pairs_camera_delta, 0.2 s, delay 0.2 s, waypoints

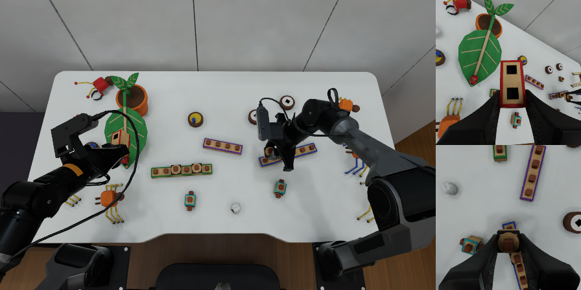R 154 18 803, -32 40 86, -4 -91 41, 30. L -239 16 655, 27 -29 92, 87 -32 -36, 31. Camera 854, 1 -38 -93

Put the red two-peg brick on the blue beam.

R: position x=-2 y=+8 z=+29 rotation rx=+1.8 ry=-2.1 rz=-9.7 grip=-30 | L: position x=-20 y=+0 z=-7 rotation rx=+4.0 ry=-5.3 rz=+1.8 grip=-31
